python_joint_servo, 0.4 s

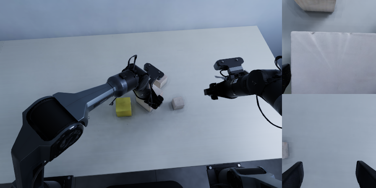R joints 1 77 -45 3 41 -8, 291 -302 137, 38 2 -92, 7 -100 0, 69. L joints -46 124 -89 -3 45 1, 329 -42 53, 18 -18 -97, -70 -71 0, 99. Camera 8 3 694, 46 -3 -89, -7 -100 0
right.servo_j([0.013, 1.342, -0.780, 0.046, 0.708, -0.132])
right.gripper.move(0.069)
left.servo_j([-0.803, 2.164, -1.551, -0.047, 0.789, 0.019])
left.gripper.move(0.099)

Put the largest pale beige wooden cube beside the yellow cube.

right.gripper.move(0.070)
left.servo_j([-0.810, 2.170, -1.553, -0.049, 0.770, 0.021])
left.gripper.move(0.093)
